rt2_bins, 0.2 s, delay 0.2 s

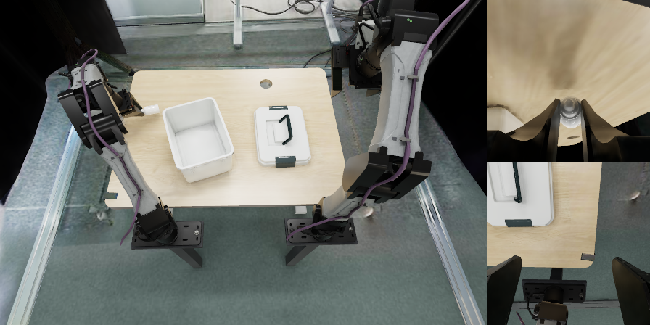R 281 -275 307, 47 1 -88, 0 -100 -1, 87. L 431 370 50, 18 -16 -97, 94 32 12, 20. Camera -199 8 838, 47 -1 -88, -2 -100 0

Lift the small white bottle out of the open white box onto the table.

0 128 128 128 128 128 128 0 128 128 129 128 127 128 232
